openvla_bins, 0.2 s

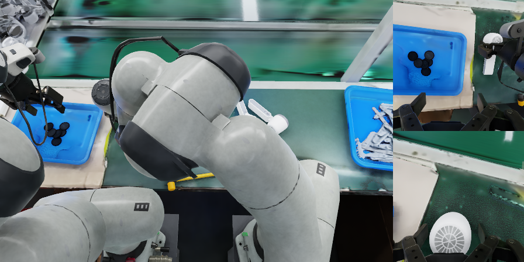R -252 -75 1044, -4 6 100, 97 -24 5, 86. L -432 -56 811, 19 43 88, 98 -7 -17, 88. Camera 907, -2 -47 -88

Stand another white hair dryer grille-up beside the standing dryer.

129 128 115 128 128 128 249 128 128 128 128 128 128 255
